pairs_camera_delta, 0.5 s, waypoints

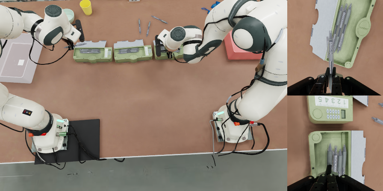R 158 -296 1236, -3 -2 100, -7 -100 -2, 0. L -446 -313 1166, -13 18 97, 25 96 -14, 10. Camera 1105, 0 -35 -94

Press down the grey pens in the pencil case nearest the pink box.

R: position x=-1 y=-1 z=+1 rotation rx=+0.1 ry=+0.1 rz=-0.1 | L: position x=+57 y=+34 z=+34 rotation rx=+9.2 ry=+4.5 rz=+10.9 grip=-10
